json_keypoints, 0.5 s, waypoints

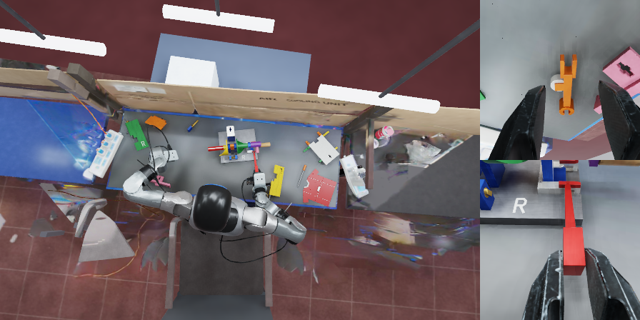R 202 -132 38, 84 22 -49, 26 -97 0, 14. L 158 333 58, -16 25 -95, -88 -48 1, 36. Camera 55 -72 1270, 15 2 -99, 15 -99 0
{"right": {"points": [101.3, -158.4, 97.6, 197.9, -115.3, 38.3, 206.6, -148.0, 38.4]}, "left": {"points": [176.9, 302.0, 172.3, 133.8, 319.3, 58.2, 182.6, 345.9, 57.4]}}

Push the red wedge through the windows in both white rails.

{"right": {"points": [106.8, -156.2, 93.3, 203.3, -121.7, 30.0, 208.3, -141.1, 30.2]}, "left": {"points": [177.0, 302.0, 172.3, 133.9, 319.3, 58.2, 182.7, 345.8, 57.3]}}
